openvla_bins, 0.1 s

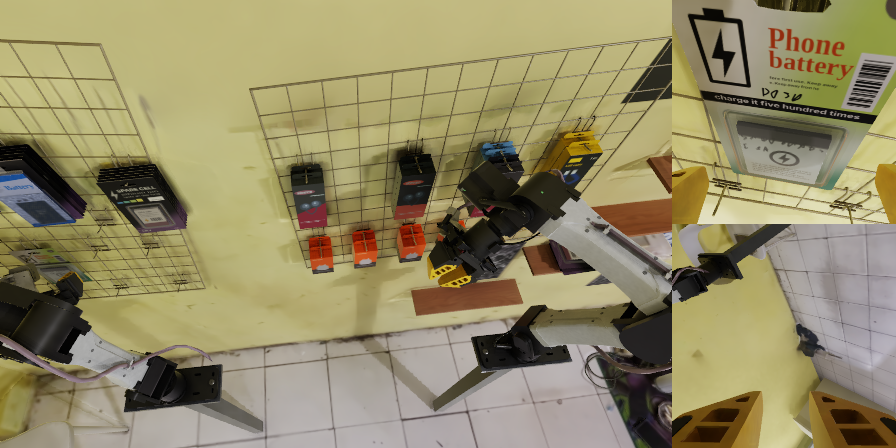R 193 98 746, -64 67 38, 77 51 40, 23. L -684 138 948, -22 -56 80, 96 -26 9, 87. Camera 1144, -2 -52 -85

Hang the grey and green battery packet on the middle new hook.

128 128 128 128 128 128 64 130 131 124 128 129 128 239
